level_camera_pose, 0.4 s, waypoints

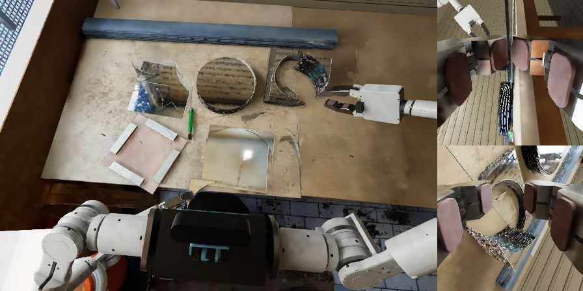R 492 889 518, -59 64 49, -47 -77 43, 51. L -113 1077 107, 90 -1 44, 0 100 3, 15. Camera 1088, 1 95 31, 100 -1 0
R623722379441564549453423543051 L472769277590499544500600503015

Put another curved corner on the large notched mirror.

R623722379441564549453423543050 L472761277590499544500600502016
